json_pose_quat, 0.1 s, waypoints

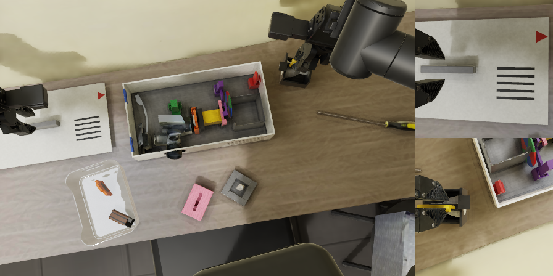R 503 -248 131, 7 8 -99, 94 -33 4, 11. L 465 454 89, 0 -2 -100, -100 0 0, 32. Camera 202 34 990, 16 -3 -99, -16 -99 0
{"right": {"position": [0.503, -0.248, 0.131], "rotation": [0.013, -0.813, -0.580, -0.054], "gripper": 0.011}, "left": {"position": [0.465, 0.454, 0.089], "rotation": [0.006, 0.708, -0.706, 0.008], "gripper": 0.032}}

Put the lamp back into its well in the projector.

{"right": {"position": [0.476, -0.199, 0.221], "rotation": [0.017, -0.778, -0.625, -0.059], "gripper": 0.000}, "left": {"rotation": [0.009, 0.705, -0.709, 0.014]}}
